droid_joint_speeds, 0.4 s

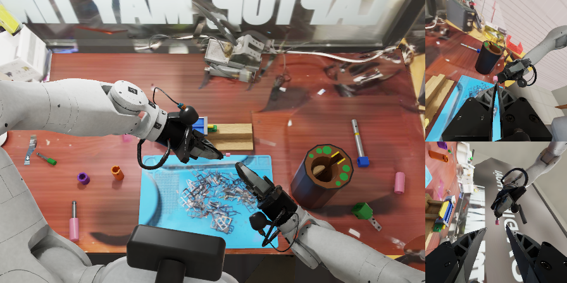R joints -46 -22 -11 -108 -47 9 -58, 342 -65 239, 52 80 28, -28 -15 95, 44. L joints -36 -57 66 -108 -116 -2 -40, 359 -14 255, -6 -85 -53, -86 -22 46, 4. Camera 0 -62 1121, 41 7 -91, 17 -98 0

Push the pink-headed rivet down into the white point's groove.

[0.45, -0.15, -0.39, -0.05, 0.20, 0.13, 0.07, 0.46, 0.00, 0.00, 0.00, 0.00, 0.00, 0.00, 0.00, 1.00]
